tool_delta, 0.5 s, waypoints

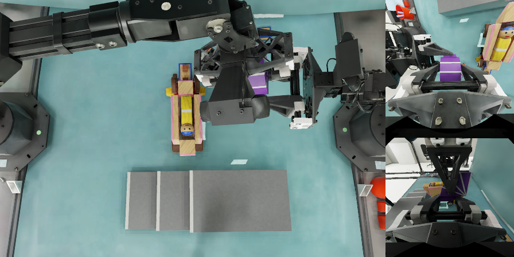R 134 478 183, -98 18 4, 5 2 100, 38. L 115 443 193, 41 91 -1, -91 41 3, 66. Camera 668, 1 98 21, 100 -1 0

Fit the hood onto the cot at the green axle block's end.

R493500501500498501462 L506501504500501500501
